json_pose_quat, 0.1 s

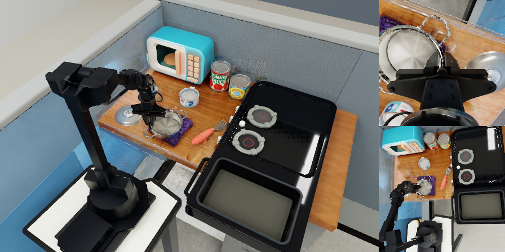R 246 82 34, 2 -1 -100, -38 92 -1, 10. Camera -173 -325 656, 56 36 -75, 54 -84 0
{"arm": {"position": [0.246, 0.082, 0.034], "rotation": [0.008, -0.196, 0.980, -0.005], "gripper": 0.010}}

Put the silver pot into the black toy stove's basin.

{"arm": {"position": [0.247, 0.082, 0.037], "rotation": [0.009, -0.194, 0.981, -0.005], "gripper": 0.000}}
